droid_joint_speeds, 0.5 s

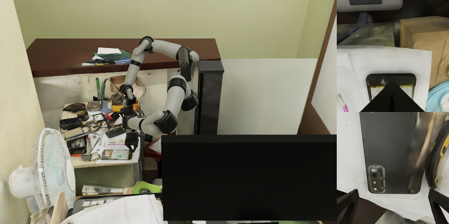R joints -101 24 -120 -98 128 34 17, 357 -101 31, 2 1 -100, 54 -84 0, 88. L joints -62 71 -80 -128 -46 -36 -60, 317 155 37, 0 1 -100, 3 100 1, 0. Torso joints 520. Base. Camera 146 1550 1245, -1 -83 -56, -100 2 0

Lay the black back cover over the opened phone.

[0.07, -0.02, -0.02, 0.00, 0.02, -0.06, 0.03, 0.00, 0.00, 0.00, 0.00, 0.00, 0.00, 0.00, 0.00, 1.00, 0.000, 0.000, 0.000, 0.000]
